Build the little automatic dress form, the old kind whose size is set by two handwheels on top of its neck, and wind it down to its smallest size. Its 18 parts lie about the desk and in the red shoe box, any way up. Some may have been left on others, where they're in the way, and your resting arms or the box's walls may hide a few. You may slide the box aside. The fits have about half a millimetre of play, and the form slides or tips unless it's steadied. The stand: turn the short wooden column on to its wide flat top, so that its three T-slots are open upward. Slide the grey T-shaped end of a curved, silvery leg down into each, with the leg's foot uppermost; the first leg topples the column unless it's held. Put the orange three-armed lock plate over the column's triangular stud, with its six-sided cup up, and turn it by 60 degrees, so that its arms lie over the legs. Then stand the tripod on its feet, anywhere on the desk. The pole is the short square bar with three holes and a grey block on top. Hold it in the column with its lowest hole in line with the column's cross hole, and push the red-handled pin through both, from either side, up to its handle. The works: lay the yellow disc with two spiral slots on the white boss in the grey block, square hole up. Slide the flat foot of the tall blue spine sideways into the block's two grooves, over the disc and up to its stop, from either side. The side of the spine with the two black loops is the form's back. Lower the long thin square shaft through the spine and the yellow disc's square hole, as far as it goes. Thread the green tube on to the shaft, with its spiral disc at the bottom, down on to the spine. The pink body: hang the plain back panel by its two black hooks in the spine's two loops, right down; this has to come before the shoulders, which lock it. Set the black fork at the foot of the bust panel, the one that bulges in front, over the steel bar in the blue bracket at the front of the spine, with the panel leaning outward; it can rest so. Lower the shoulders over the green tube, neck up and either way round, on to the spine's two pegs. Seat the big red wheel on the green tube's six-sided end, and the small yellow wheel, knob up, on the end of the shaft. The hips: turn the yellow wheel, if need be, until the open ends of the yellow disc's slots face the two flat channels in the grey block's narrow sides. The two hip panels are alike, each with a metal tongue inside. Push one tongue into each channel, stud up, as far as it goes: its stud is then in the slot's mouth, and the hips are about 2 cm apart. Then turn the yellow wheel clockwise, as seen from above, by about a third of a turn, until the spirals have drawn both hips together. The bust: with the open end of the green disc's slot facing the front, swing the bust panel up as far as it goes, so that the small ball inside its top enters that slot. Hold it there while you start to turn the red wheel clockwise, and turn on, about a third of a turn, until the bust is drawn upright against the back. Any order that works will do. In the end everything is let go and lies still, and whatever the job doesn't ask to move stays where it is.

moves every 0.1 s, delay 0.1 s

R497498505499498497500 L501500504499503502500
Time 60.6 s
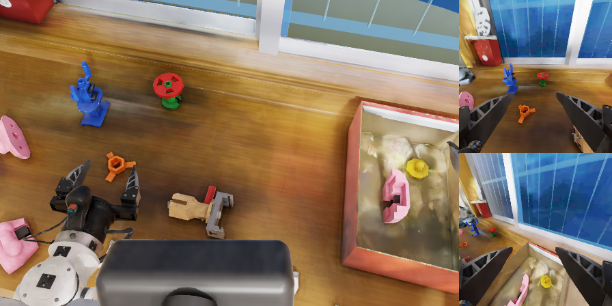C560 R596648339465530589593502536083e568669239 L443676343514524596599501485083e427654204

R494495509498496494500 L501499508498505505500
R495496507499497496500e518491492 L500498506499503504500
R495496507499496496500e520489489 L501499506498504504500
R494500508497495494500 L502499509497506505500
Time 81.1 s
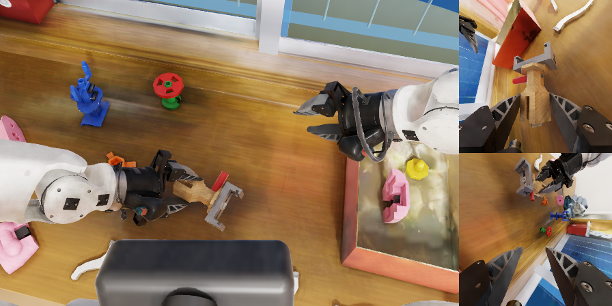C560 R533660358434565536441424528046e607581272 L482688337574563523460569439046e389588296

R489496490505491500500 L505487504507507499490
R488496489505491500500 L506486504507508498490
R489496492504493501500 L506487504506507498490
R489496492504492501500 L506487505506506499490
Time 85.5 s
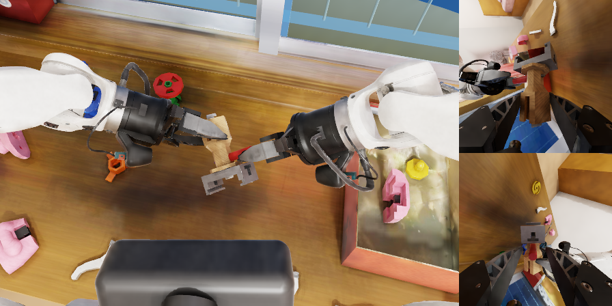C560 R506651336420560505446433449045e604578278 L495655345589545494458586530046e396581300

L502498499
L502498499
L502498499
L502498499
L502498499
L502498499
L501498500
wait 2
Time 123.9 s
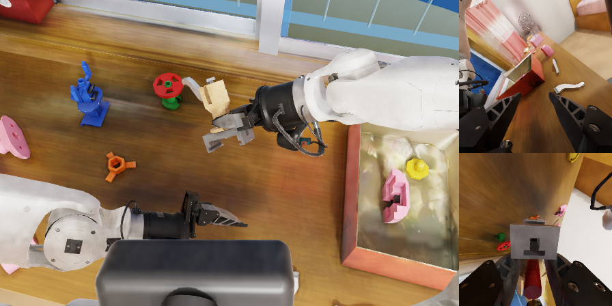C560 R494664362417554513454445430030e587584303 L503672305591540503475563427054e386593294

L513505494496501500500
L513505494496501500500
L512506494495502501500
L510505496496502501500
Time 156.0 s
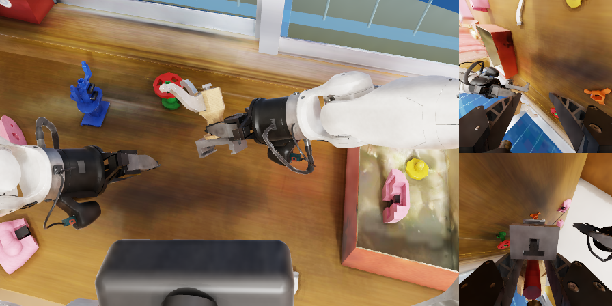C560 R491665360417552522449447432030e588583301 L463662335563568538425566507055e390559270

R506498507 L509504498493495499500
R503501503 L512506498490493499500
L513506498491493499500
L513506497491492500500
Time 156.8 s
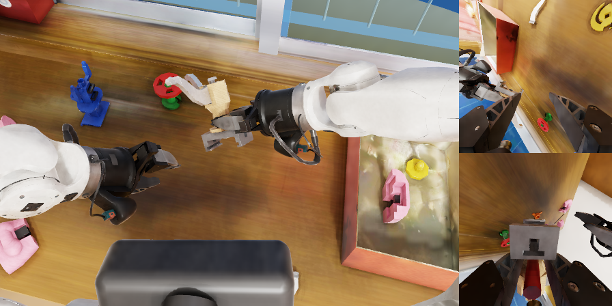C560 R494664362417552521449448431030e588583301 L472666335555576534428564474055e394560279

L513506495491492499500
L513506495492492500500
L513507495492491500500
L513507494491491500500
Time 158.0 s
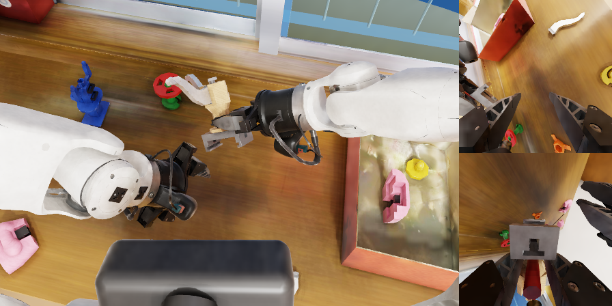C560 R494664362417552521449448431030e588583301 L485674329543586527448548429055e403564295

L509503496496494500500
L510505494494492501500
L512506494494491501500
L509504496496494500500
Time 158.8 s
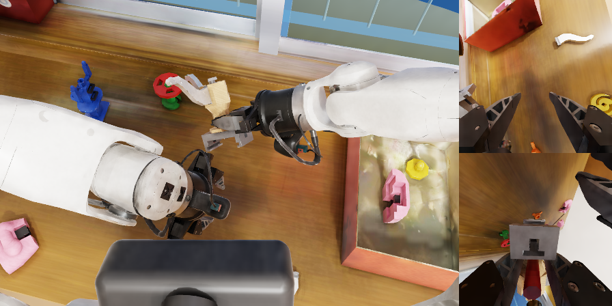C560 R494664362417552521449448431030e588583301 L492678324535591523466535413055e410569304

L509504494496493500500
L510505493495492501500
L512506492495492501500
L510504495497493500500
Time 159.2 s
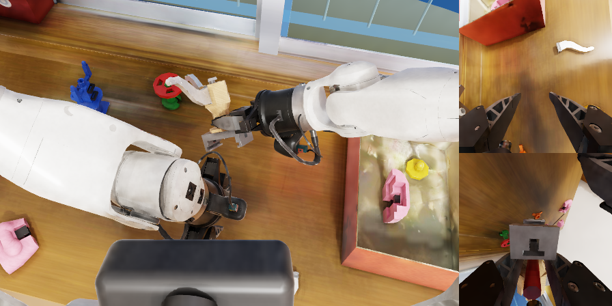C560 R494664362417552521449448431030e588583301 L496680321531593520476528407055e414573309

L509504493496492500500
L510505492496491501500
L511506491496492501500e521501509
L510505492496493501500e520497506
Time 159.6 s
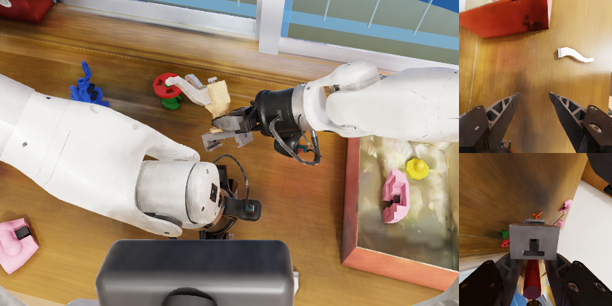C560 R494664362417552521449448431030e588583301 L500682318527595518488522403055e419576313

L508504494497492501500
L510504493497491501500
L510505491496491501500
L510505492496492501500e521499505
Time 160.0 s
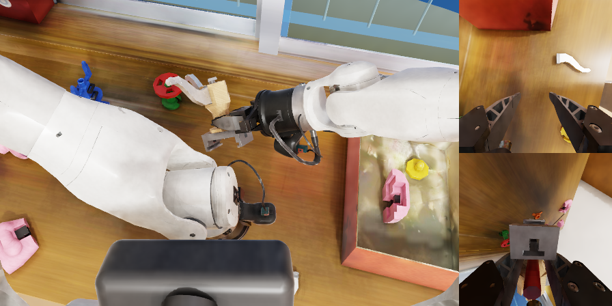C560 R494664362417552521449448431030e588583301 L503684314523596516500516401055e426577316

L510505492497492501500e522498504
L510505493498492502500
L511505491497492501500
L511505491497491501500
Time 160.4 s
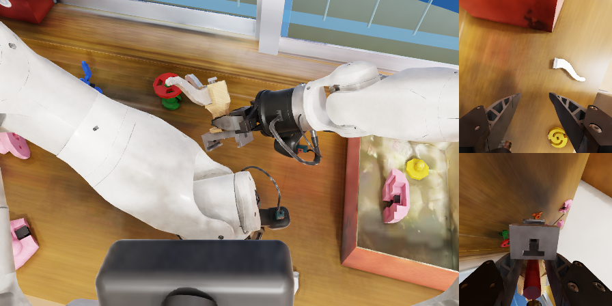C560 R494664362417552521449448431030e588583301 L506687310519597514512512401055e434577317

L506503495498495501500
L507503494498495501500
L508504492497492501500
L510505490497492501500
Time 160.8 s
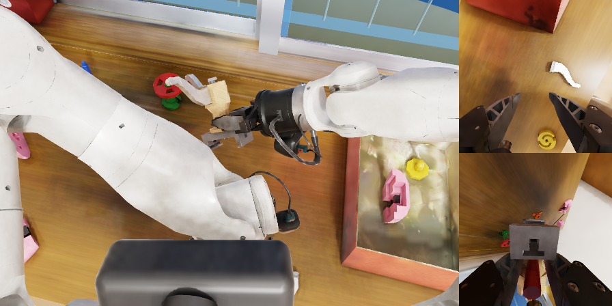C560 R494664362417552521449448431030e588583301 L509689307515598512522508403055e440579318

L510505491498492501500
L508503493499495501500
L507503493498495501500
L508504492498492501500
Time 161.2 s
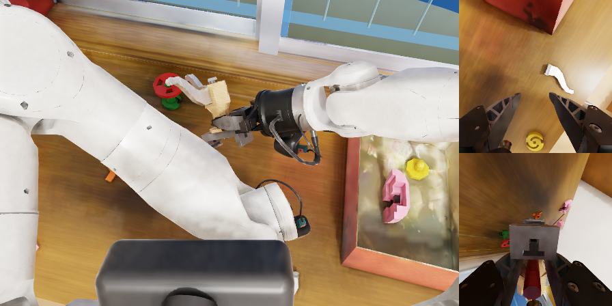C560 R494664362417552521449448431030e588583301 L512691304512599510532506405055e446581319

L509505490498492501500
L510505490498492502500
L508504493498494501500
L508503492499494501500
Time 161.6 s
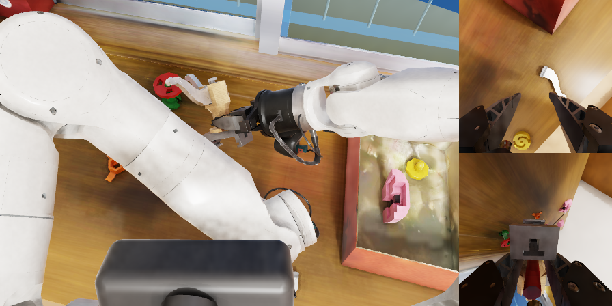C560 R494664362417552521449448431030e588583301 L515693300509599508542504409055e452583319

L507504491498493502500
L508504490498494501500
L507503493499494501500
L506503492499495501500
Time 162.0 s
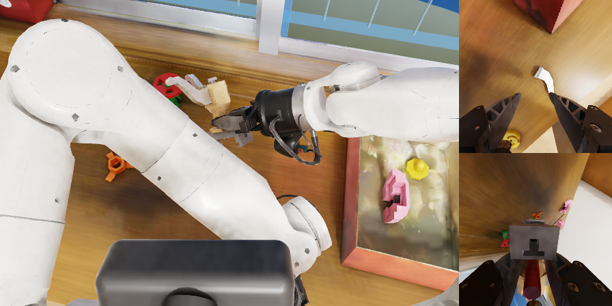C560 R494664362417552521449448431030e588583301 L518694296505600506550503414055e457585319

L506503493499495501500
L504502495499496501500e499516504
L505501496499497500500e497519505
L504502495499497500500
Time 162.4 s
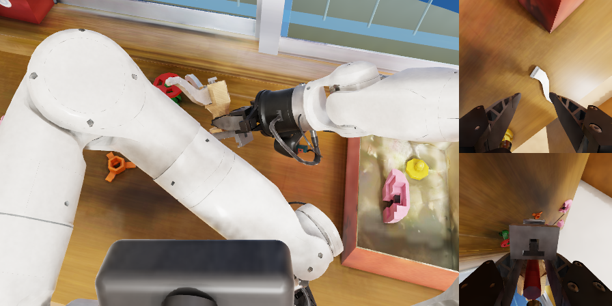C560 R494664362417552521449448431030e588583301 L519695293503600505555503417055e460589319

L504502495499497500500
L504502495499497501500
L504501496500497501500e499519503
L504501496500497500500e496523504
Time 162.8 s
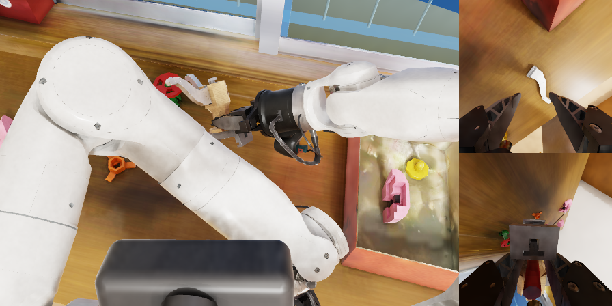C560 R494664362417552521449448431030e588583301 L520696292502600505559503419055e460593320

L503502495498497500500
L503501497
L503501497500498500500
L503501496500497500500e498518501
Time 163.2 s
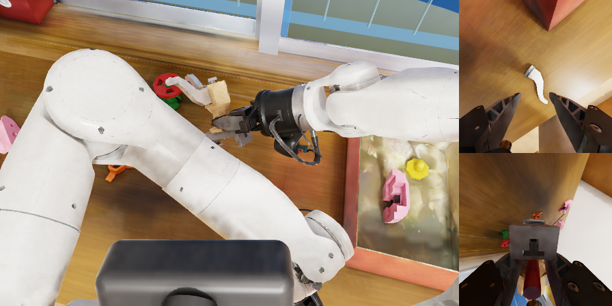C560 R494664362417552521449448431030e588583301 L521697290501600504561502421055e460599321

L503501497e496521502
L503501496499497500500
L502501497499497501500
L503501496
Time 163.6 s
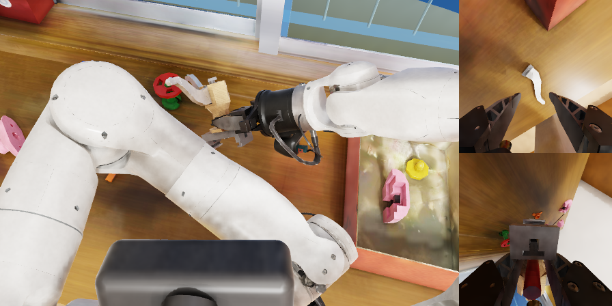C560 R494664362417552521449448431030e588583301 L522697289501600504564502423055e460604321

L503501497499498500500
L502501497e500510500
L502500499e499509500
hold
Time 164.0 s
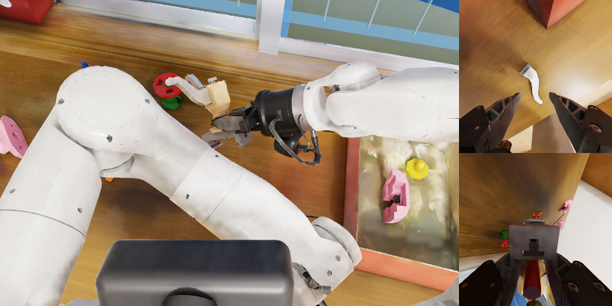C560 R494664362417552521449448431030e588583301 L523698287500600503565502424055e460606321

hold
hold
hold
L499504500500499500483
L499508500500499501483
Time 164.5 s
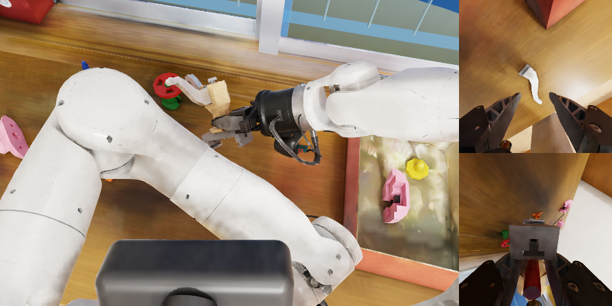C560 R494664362417552521449448431030e588583301 L523698287500600503566502425051e460607321

L499516500500499501490
L500519499
L499513498
L500511498
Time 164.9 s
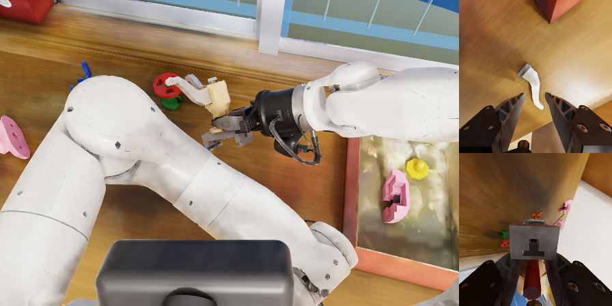C560 R494664362417552521449448432030e588583301 L523704288499600503567503425038e461610320

L501512499
L500511499e500513498
L500509499e500512498
L499506499
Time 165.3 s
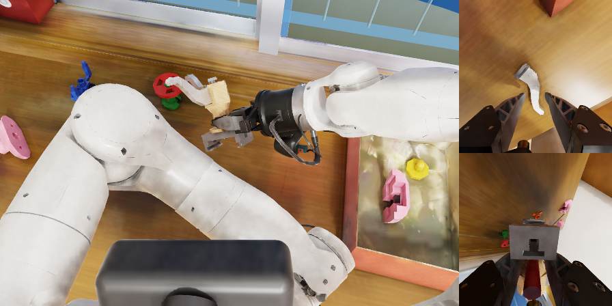C560 R494664362417552521449448432030e588583301 L523708287499600503566503425038e461613320

L500506500
L500507500
L500508500
L501506499
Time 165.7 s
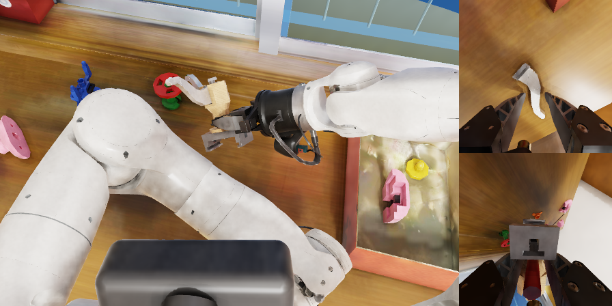C560 R494664362417552521449448432030e588583301 L522711288499600503567503425038e461615320

L501503499
L500501498
L500501498500501500462
L500501498500501500462
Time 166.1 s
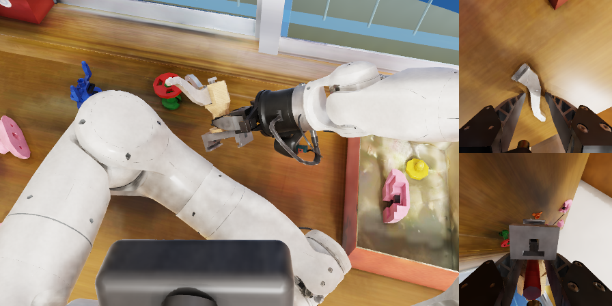C560 R494664362417552521449448432030e588583301 L522712288499600503567503425031e461615319

L501500498500501500477
L501500498500500500484
L500500499500500500484
L500500499500500500484
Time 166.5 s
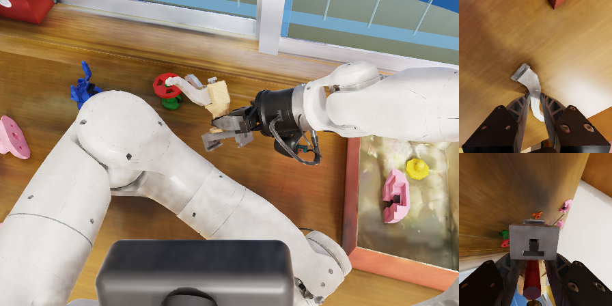C560 R494664362417552521449448432030e588583301 L522712288499600503566503425017e462615319

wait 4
L500494499
L500488500
L501488501
L500488502500504499490
L500486502500507497490
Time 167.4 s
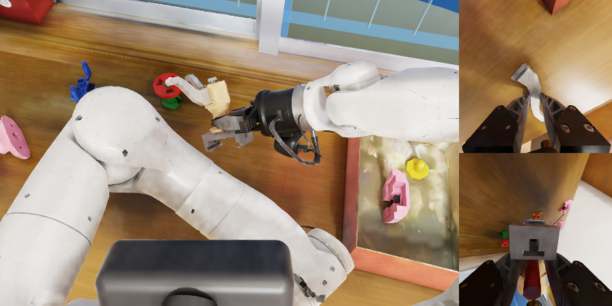C560 R494664362417552521449448432030e588583301 L522708287499600503565503424017e461613320

L500485503499508496490
L499485502499508497490
L500490502500505498490
L501490502499509495490
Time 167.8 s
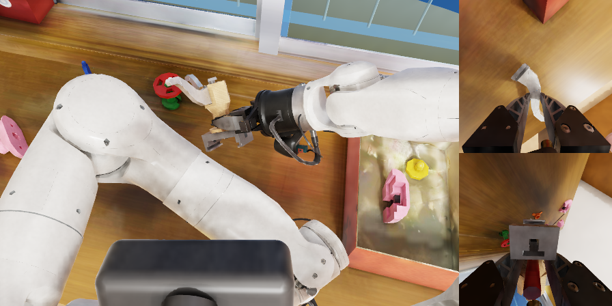C560 R494664362417552521449448432030e588583301 L522703288503600502557500418017e457609321

L500488504499515493490
L498486506499517492490
L498487504499518492490
L498487505500517492490
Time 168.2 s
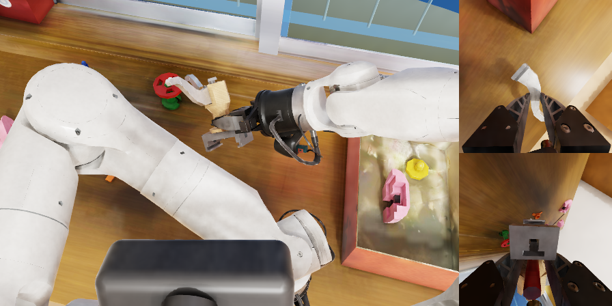C560 R494664362417552521449448432030e588583301 L522698290513599499538494408017e449606322

L498486503500517492490
L498486504501517492490
L498486504501517491490
L498486504501517491490e478481498
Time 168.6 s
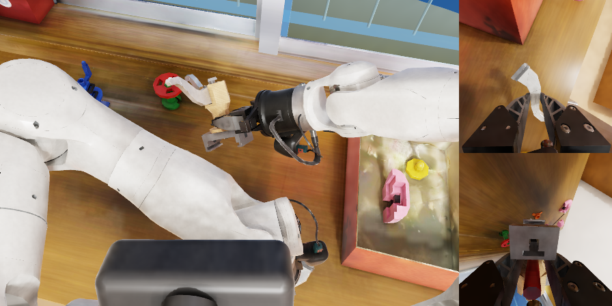C560 R494664362417552521449448432030e588583301 L521693292524597495511492401017e438604323

L498487503502516491490e483473497
L497487506504516491490
L496487505503516492490
L496487504504516492490e484476494
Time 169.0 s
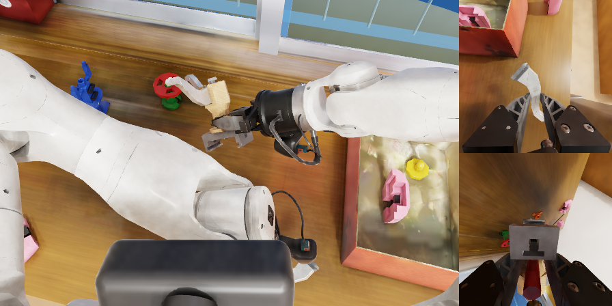C560 R494664362417552521449448432030e588583301 L521688294536593491486496401017e429597321

L497487505505516491490e486473493
L496487505505516491490
L497487506505515490490
L497487505506515490490
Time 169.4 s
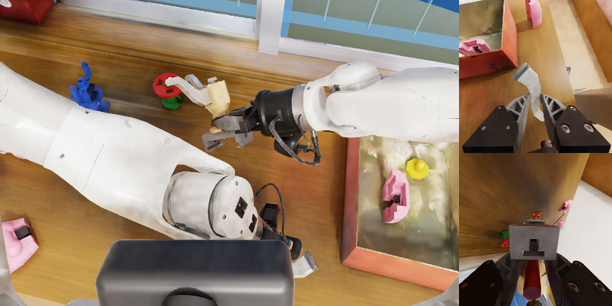C560 R494664362417552521449448432030e588583301 L520682296546588487462506408017e423589318

L497487505506515491490
L497487505506515490490
L497487506507514490490
L497488505507513490490
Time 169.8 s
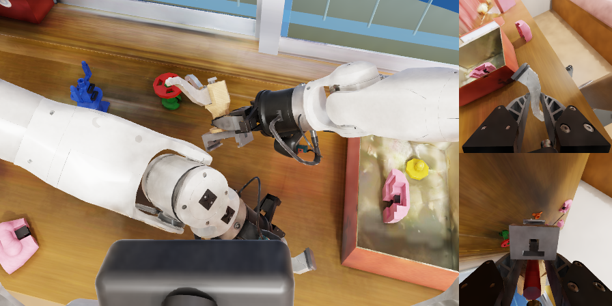C560 R494664362417552521449448432030e588583301 L520677298556581483444522420017e416585315

L498487505507514490490
L497487506508513490490
L498487508509512489490
L497487506509512489490
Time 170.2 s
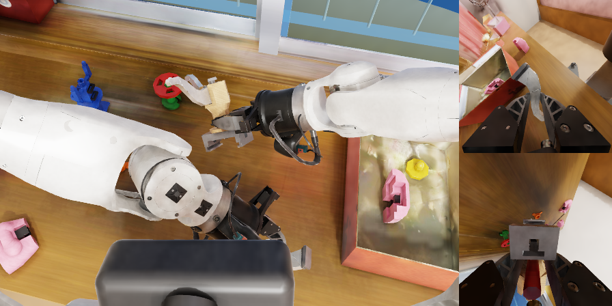C560 R494664362417552521449448432030e588583301 L519671300564574480434540436017e409583311

L497487506509512489490
L498487507510511489490
L498487508510511488490
L498486508510511488490
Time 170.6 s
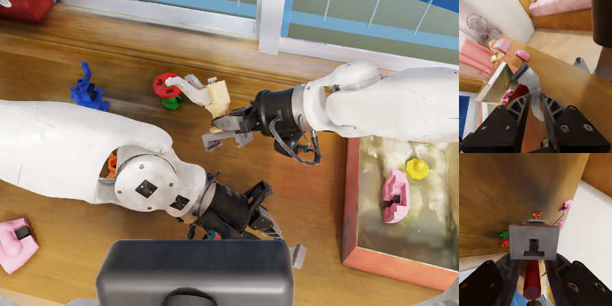C560 R494664362417552521449448432030e588583301 L518666302572565476432559456017e403584308

L498487508510509489490
L498487507511509488490
L498487507511509488490
R506499500501497500490 L499490507509507490490
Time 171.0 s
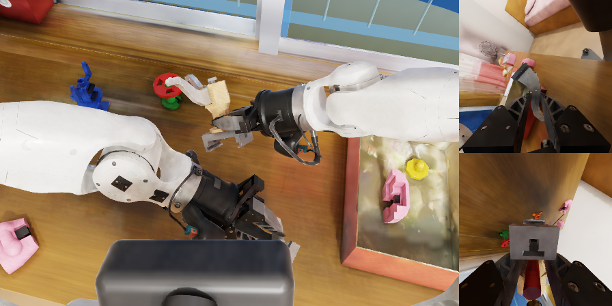C560 R494664362417552521449448432030e588583301 L517661304579556474439576477017e399586305

R512498501502496499490 L499491506507505492490
R516498504502497499490 L499492505506504493490
R513498504502497499490 L500493504505503494490
R514499503502496499490 L500494503504503495490
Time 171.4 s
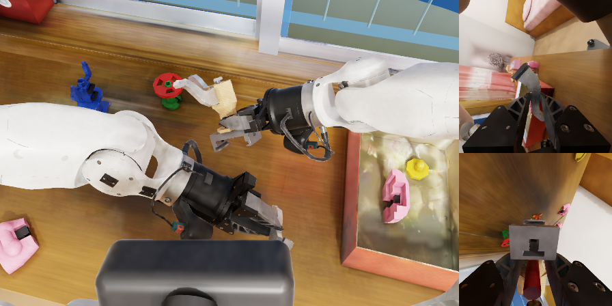C560 R497664362417553518453450428030e589582301 L517657305583549473447584490017e396589303

R515498503502496499490 L500495503504502496490
R516498504503497499490 L500495504504501496490
R516497504503496499490 L500495504503502496490
R516497503502496499490 L499495503503502497490
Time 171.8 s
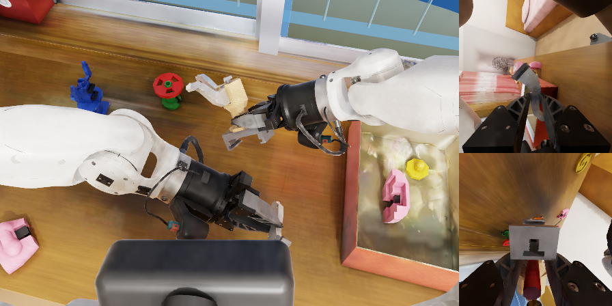C560 R503663362416553514457453423030e590582300 L517656306584546472451587497017e395590302

R516498504502496499490 L499495504504501497490
R516498503503496499490 L500494503504502496490
R512499504502498499490 L500496501502502497490
R512498503502497499490 L500496503502501497490
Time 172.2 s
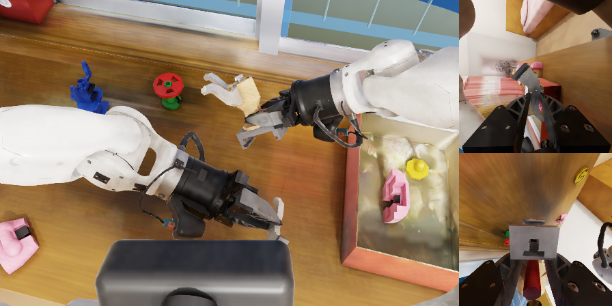C560 R509663363416554510461456419030e590582299 L517654307585544471455589503017e394591302

R514498501502496499490 L500495504504501496490
R515498502503496499490 L500494504504502495490
R516497503503495499490 L499494503504502495490
R516497503503495499490 L499495504504501496490
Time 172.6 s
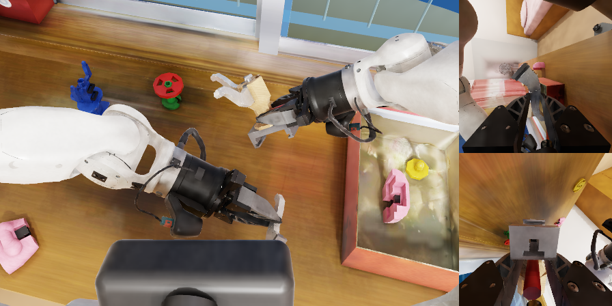C560 R514662363417555506466459415030e590582299 L516653307587540471460591509017e393593302

R516498503503496499490 L500494504504502496490
R511500501502497499490 L500495503503501496490
R511499501502496499490 L499495503504501496490
R513499499503494499490 L499494503505502495490
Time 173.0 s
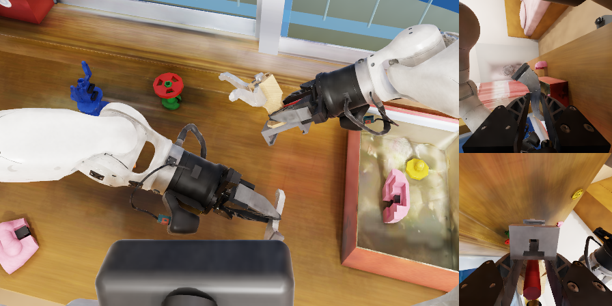C560 R519661364417556503472462412030e590582299 L516651308588537470466593515017e392594301

R515500499503494499490 L500493504505502494490
R515500499503494499490 L499494505505502494490
R514499500503494499490 L499494504505502495490
R514499498503493499490 L499493504506502494490
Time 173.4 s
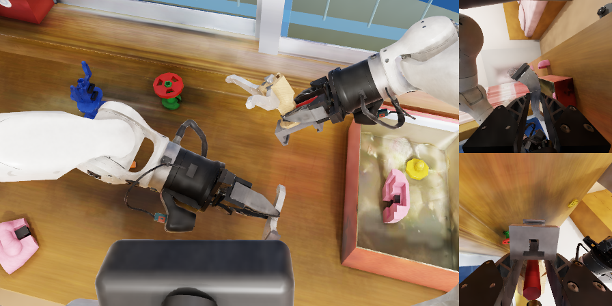C560 R525660363418557497480467408030e590582299 L516649309589533469474594523017e392596300

R515500496504492499490 L499492504507502493490
R515500496504492500490 L499492505507501493490
R513500497503492500490 L499492505506501493490
R512500495504491499490 L499492505507502493490
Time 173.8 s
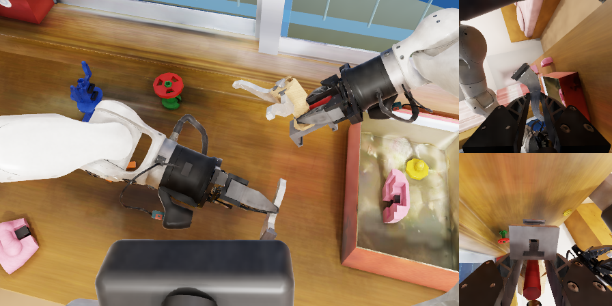C560 R531660361419557490492472404030e590583300 L516646309591527469483593533017e391598300

R511499493505490500490 L499491506509502492490
R512498492504490500490 L499490506509502491490
R507500496502494500490 L499493505505501494490
R504500494503493501490 L499493505506501494490
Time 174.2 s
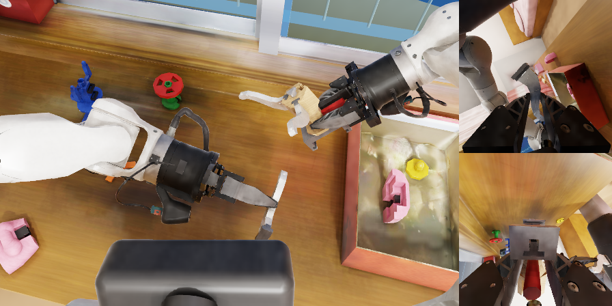C560 R535659358421559483505478403030e589584301 L515643311593521468495590543017e390599300

R505499489505490501490 L499491505509501492490
R506499489505490501490 L498490506509501491490
R504498488504490501490 L498490505508501491490
R502499487504490501490 L499491506508501492490
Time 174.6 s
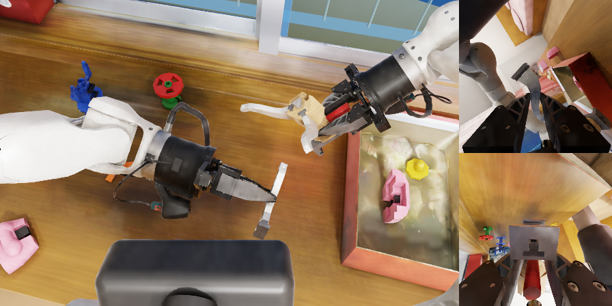C560 R537659353423559475520485403030e589584301 L515640312594514468506584553017e390601300

R500499486504490502490 L499491505509501492490
R499498491502493501490 L499494504506500494490
R498498491502494501490 L499494503505500495490
R497499489503493502490 L499493503507500494490
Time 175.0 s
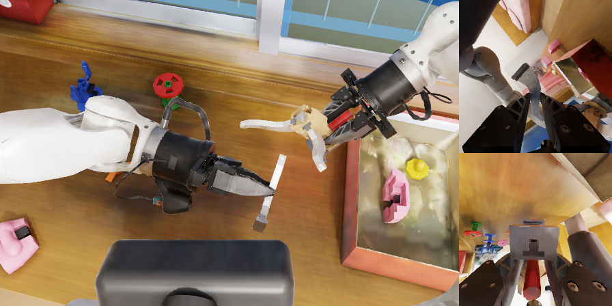C560 R537659348426559468532490406030e589584301 L514638313594508468515578561017e390602300

R496499486503492502490 L499492504507500493490
R496499486503492502490 L499492504507501493490
R494498487503493502490 L499493504507500494490
R494499487502493502490 L499494503506500494490
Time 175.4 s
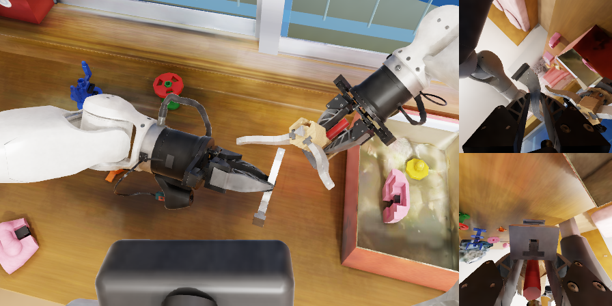C560 R536659343429559462544495410030e590583300 L514635314594502467522569569017e391603300

R493499487502494502490 L499494503505500494490
R493500487502494502490 L499494504506499495490
R493499487502494502490 L500493503506500495490
R496499492501496501490e497494500 L499495502503500496490
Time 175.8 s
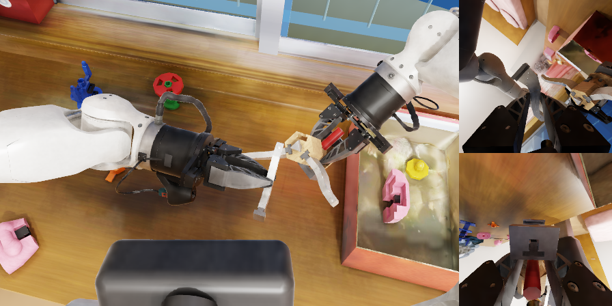C560 R533659337431558457553499415030e590582300 L514633315595498467527561574017e391604300

R494499493501497501490e496494501 L500496502503500497490
R492500491501496501490 L500495502504500496490
R492501488501495502490 L500494503505499495490
R491500488502496502490 L499495502505499495490
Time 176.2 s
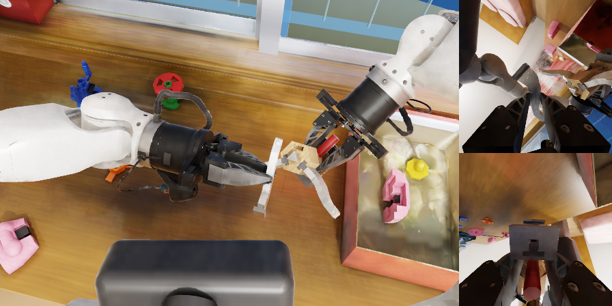C560 R531658333433558453558502419030e589580300 L513631316594494467530556577017e391604301

R491499488502496502490 L499495502505500496490
R491499488501495502490 L499495503504500496490
R493500490501496502490 L500495503504499496490
R492500491501497502490 L500496502504499496490
